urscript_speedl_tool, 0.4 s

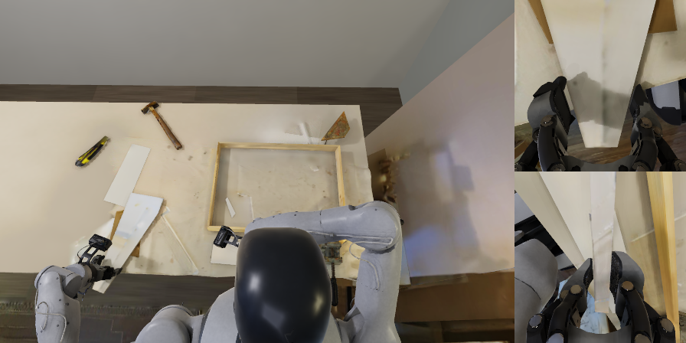R -42 1083 223, -16 98 7, 40 0 92, 20. L -556 1145 175, 11 94 32, 95 0 -33, 69. Camera 1161, -1 90 44, 100 1 0

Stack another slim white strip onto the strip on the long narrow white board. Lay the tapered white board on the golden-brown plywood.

speedl(in_tool([0.003, -0.020, 0.065, 0.01, 0.01, -0.04]), a=5) # right
rq_move(255) # right
speedl(in_tool([0.000, 0.000, 0.000, 0.00, 0.00, 0.00]), a=5) # left
rq_move(196) # left
